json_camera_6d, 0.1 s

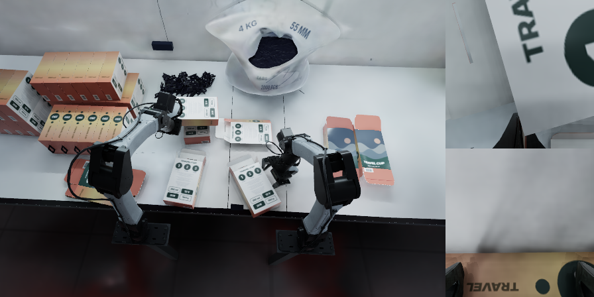R 191 124 1031, -38 60 71, 40 79 -46, 84. L -215 -88 1055, 2 6 100, 98 22 -3, 1. Camera 987, -1 -50 -87
{"right": {"position": [0.191, 0.124, 1.031], "rotation": [0.834, -0.108, 0.541, 0.400, 0.794, -0.458], "gripper": 0.084}, "left": {"position": [-0.215, -0.088, 1.055], "rotation": [0.216, -0.975, 0.050, 0.976, 0.215, -0.029], "gripper": 0.001}}

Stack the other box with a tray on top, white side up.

{"right": {"position": [0.179, 0.127, 1.030], "rotation": [0.816, -0.121, 0.565, 0.433, 0.775, -0.461], "gripper": 0.084}, "left": {"position": [-0.226, -0.078, 1.075], "rotation": [0.190, -0.979, 0.069, 0.981, 0.192, 0.019], "gripper": 0.000}}
